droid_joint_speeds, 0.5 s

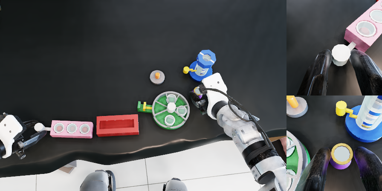R joints -38 -46 51 24 55 17 7, 374 -140 25, 66 38 -64, 49 -87 -2, 29. L joints 8 63 -21 29 -40 -20 -44, 224 288 35, 60 -48 -64, -65 -76 -5, 22. Camera 91 -8 723, 35 3 -94, 9 -100 0

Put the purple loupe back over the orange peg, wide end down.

[0.00, -0.01, 0.00, -0.02, 0.01, 0.01, 0.01, 1.00, 0.00, 0.00, 0.00, 0.00, 0.00, 0.00, 0.00, 1.00]
